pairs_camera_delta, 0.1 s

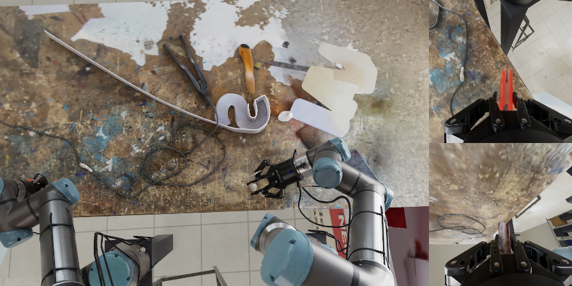R 127 148 1229, -79 43 44, 37 90 -21, 30. L -580 174 1246, 0 19 98, -51 85 -16, 42. Camera 1333, 0 -19 -98

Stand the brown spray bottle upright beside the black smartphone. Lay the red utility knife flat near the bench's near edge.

R: position x=+3 y=-1 z=-2 rotation rx=+1.5 ry=-1.8 rz=-0.8 grip=-30 | L: position x=+0 y=+0 z=+0 grip=-41
